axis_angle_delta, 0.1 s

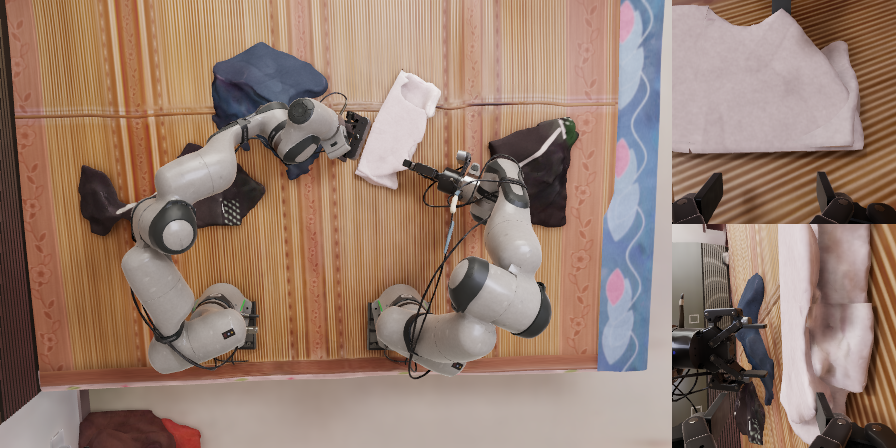R 458 -286 92, 35 86 -36, -14 -34 -93, 75. L 524 -134 52, -18 -47 -87, -94 35 0, 81. Camera 460 -15 1603, -12 -4 -99, 1 -100 4

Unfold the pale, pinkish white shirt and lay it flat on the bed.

right position: -0.3 0.0 -0.1; rotation: -0.25 0.95 -0.18 0.5; gripper: 7.6
left position: -0.1 0.1 0.3; rotation: 0.75 -0.18 0.64 0.4; gripper: 8.0
